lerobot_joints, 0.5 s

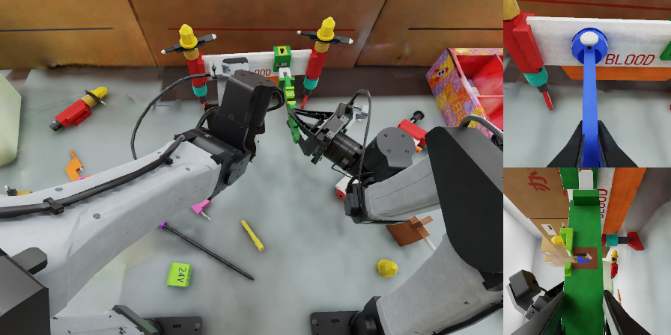R joints -3 111 27 87 -51 93, 385 -90 141, 67 74 3, 1 3 -100, 30. L joints -32 95 55 6 -30 -22, 424 30 146, 87 4 -50, 7 -100 4, 10. Camera 80 6 553, 43 -1 -90, -3 -100 0
{"right_j1.pos": -3.1, "right_j2.pos": 110.7, "right_j3.pos": 26.7, "right_j4.pos": 87.0, "right_j5.pos": -50.7, "right_j6.pos": 93.1, "right_grip.pos": 30, "left_j1.pos": -31.9, "left_j2.pos": 95.3, "left_j3.pos": 54.7, "left_j4.pos": 5.6, "left_j5.pos": -29.5, "left_j6.pos": -21.9, "left_grip.pos": 10}

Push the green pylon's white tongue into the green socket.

{"right_j1.pos": -3.2, "right_j2.pos": 111.4, "right_j3.pos": 28.8, "right_j4.pos": 85.9, "right_j5.pos": -51.0, "right_j6.pos": 93.1, "right_grip.pos": 0, "left_j1.pos": -31.9, "left_j2.pos": 95.3, "left_j3.pos": 54.7, "left_j4.pos": 5.6, "left_j5.pos": -29.5, "left_j6.pos": -21.9, "left_grip.pos": 0}
